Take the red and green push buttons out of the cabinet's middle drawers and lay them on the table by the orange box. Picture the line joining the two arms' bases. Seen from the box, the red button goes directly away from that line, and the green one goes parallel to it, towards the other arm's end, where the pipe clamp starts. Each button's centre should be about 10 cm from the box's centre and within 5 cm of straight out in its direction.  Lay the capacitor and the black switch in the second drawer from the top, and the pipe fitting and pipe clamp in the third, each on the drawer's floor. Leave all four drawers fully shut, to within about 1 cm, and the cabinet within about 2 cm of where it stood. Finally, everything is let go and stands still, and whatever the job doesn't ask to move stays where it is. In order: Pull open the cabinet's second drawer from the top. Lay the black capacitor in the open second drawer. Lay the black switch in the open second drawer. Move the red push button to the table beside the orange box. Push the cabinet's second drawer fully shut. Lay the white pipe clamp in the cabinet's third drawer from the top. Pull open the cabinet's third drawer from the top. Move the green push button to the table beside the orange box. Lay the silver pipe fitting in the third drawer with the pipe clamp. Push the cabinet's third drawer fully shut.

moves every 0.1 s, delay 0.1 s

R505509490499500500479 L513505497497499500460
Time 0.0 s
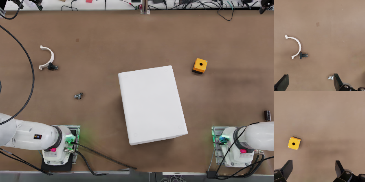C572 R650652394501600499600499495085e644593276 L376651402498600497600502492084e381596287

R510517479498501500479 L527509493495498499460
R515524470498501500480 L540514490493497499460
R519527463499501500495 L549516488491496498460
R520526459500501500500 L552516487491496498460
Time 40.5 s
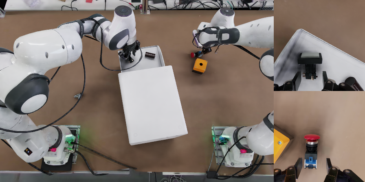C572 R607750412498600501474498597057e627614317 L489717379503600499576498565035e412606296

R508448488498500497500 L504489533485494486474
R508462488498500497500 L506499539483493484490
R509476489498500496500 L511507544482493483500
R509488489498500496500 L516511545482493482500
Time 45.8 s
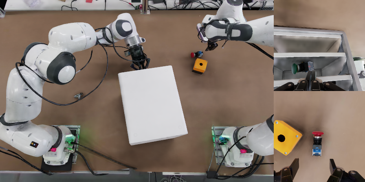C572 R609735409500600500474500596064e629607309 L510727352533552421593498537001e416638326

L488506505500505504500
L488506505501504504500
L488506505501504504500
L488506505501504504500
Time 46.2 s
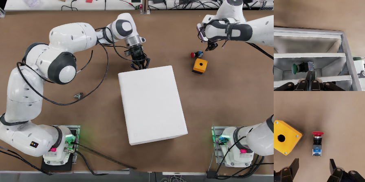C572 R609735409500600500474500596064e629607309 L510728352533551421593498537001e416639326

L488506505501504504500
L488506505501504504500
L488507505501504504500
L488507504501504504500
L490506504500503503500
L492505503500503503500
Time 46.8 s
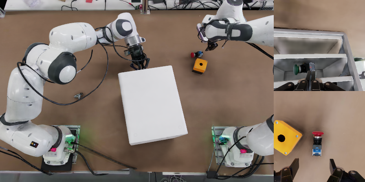C572 R609735409500600500474500596064e629607309 L509728352531552421594498535001e416639327

L492505503500503503500
L492504503501502503500
L493504503501502503500
L493504503501502503500
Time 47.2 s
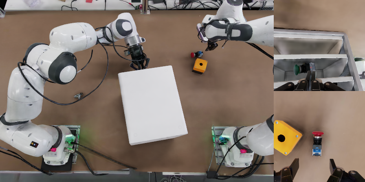C572 R609735409500600500474500596064e629607309 L508728353531552420594498535001e416639327

L493504503501502503500
L493504503501502503500
L493504503501502503500
L493504503501502503500
L494503502500502502500
L496502502
L498501501
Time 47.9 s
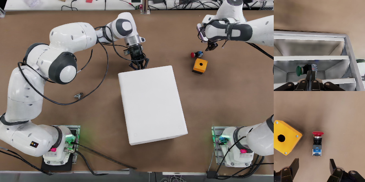C572 R609735409500600500474500596064e629607309 L507729353529553420594499533001e416640327

hold
hold
hold
hold
L502506488
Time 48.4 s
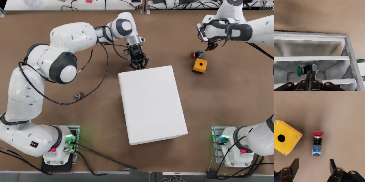C572 R609735409500600500474500596064e629607309 L506729353528553420594499533001e417640327

L504513477
L506519466
L508523458
L508522458
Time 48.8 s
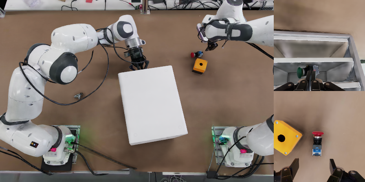C572 R609735409500600500474500596064e629607309 L507732349527552419595501532001e417640327

L506518461
L503512469
L501508475502497499500
L501512477502498499500
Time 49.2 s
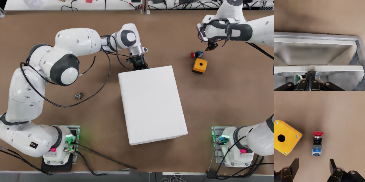C572 R609735409500600500474500596064e629607309 L509738342526552419595502531001e419640326

L501517476
L499517483
L498517489
L496517499508498501500
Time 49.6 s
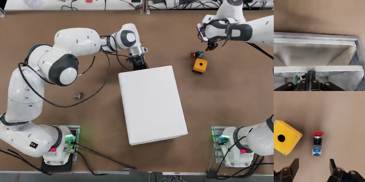C572 R609735409500600500474500596064e629607309 L509738342526554420595501532001e419638325

L494518509516498504500
L492518522523499507500
L488513530528500509500
L487502535529500510500
L485496539530499511500
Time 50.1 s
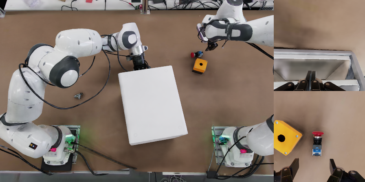C572 R609735409500600500474500596064e629607309 L509745350523569431595500532001e421636323

L484494540526496511500
L483496540522494510500
L482499540519492509500
L482502541518491509500
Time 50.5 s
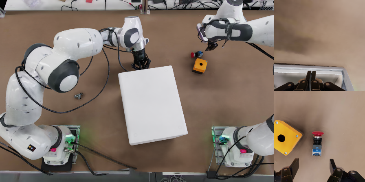C572 R609735409500600500474500596064e629607309 L507744364517586451594501534001e423631318

L483502541517491509500
L486500541517491509500
L488497542517491508500
L491496544518491508500
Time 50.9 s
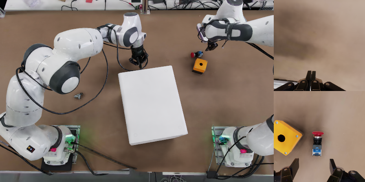C572 R609735409500600500474500596064e629607309 L503746377512593467591503541001e424631317

R486497496499501500500 L491496546518491508500
R473494491499502500500 L492497547518491508500
R461491487499504500500 L494497539517491508500
R455487484498504500500 L496498532517491508500
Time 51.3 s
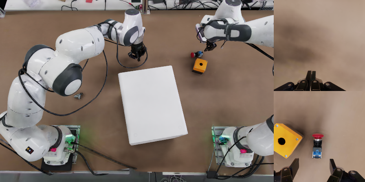C572 R606735408500600499474500597064e629607308 L500745390506598483588503548001e426631315

R454484483498504500500 L499500522515492506500
R457482483498504500500 L500501514513494505500
R460482485499505500500 L499487508509495503500
R463483485499505499500 L496472505505497501500
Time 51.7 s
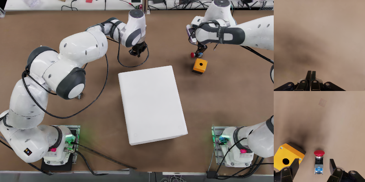C572 R591733403499600498478502597064e625607306 L500744396500600496585502553001e428631313

R473486489499504499500 L495469504503497500500
R472487488499503499500 L483461504502498500500
R469486487499504499500 L472457502
R476488490499503500500 L472466499
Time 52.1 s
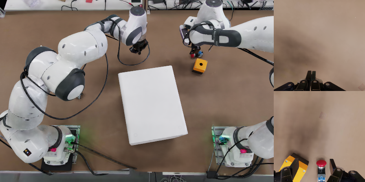C572 R581730399500600497481503598064e623606305 L500738399500600499584500554001e428629311

R475488490499503500500 L462473497500498501540
R477488491499503500500 L453481495500499501540
R475488490498503499500 L444485494500500501540
R472487489498503499500 L440485494500501500532
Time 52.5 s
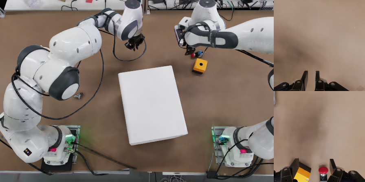C572 R573728397499600496483503599064e621606304 L493731401499600500583501556022e424624310

R470487489499503499500 L439484494500501499519
R470488490499503500500 L440484494501501499507
R471490490499504500500 L441486493
R471490490499504499500 L442489493
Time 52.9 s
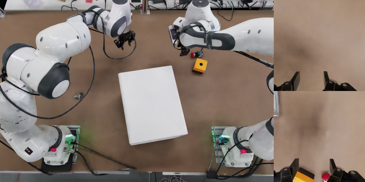C572 R565725393499600495486504599064e619606302 L477728403498600499583502556047e418618308

R471491491498504499500 L444492492
R470492491498503499500 L444495492
R469493492499503499500 L443498493
R469496494499503500500 L444500493
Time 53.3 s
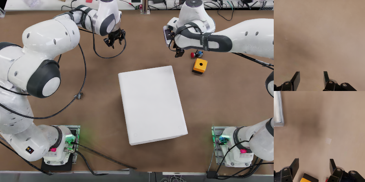C572 R557722389500600494489506599064e618606301 L463727405498600499583502556047e412613307

R468498494499503499500 L444501493
R468499494498503499500 L444502492
R467500494498503499500 L445502492
R466501495498503499500 L446502491
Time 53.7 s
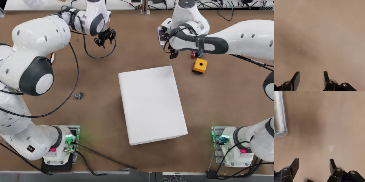C572 R548720386499600494491506599064e615607301 L448729406497600499583503556047e408611306

R466501494498504499500 L446502491501501497500
R466502494498504500500 L447501491501500497500
R466502494498503500500 L448501491501500497500
R465502494498503500500 L449501492502500497500
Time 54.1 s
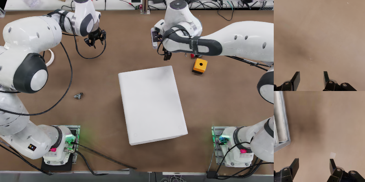C572 R539720383500600493494507600064e612609302 L432731408497600498583504555047e403609307

R465502493498503500500 L451502491502500496500
R464502493498504500500 L451502491502500496500
R464502493498504500500 L451502491502500496500
R464503493498504500500 L452502491502500496500
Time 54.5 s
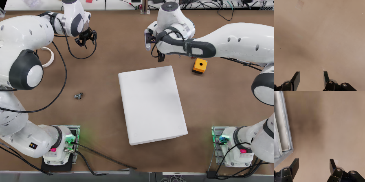C572 R531720380499600492497508600064e608611303 L417734409496600499583504555047e399608308

R464504493498503500500 L453502491502499496500
R464505492498503500500 L454502491502499495500
R464505492498503500500 L455502491502499495500
R464507492498503500500 L455502492502499495500
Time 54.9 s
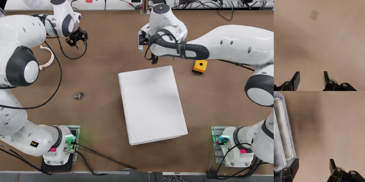C572 R522721377499600491499509600064e604614304 L401736410495600499584505555047e395608309

R464508493498503500500 L455503493502499495500
R465509493498504499500 L456504494502499495500
R474508496498503499500 L456505495502499495500
R482506499 L456507496502499495500
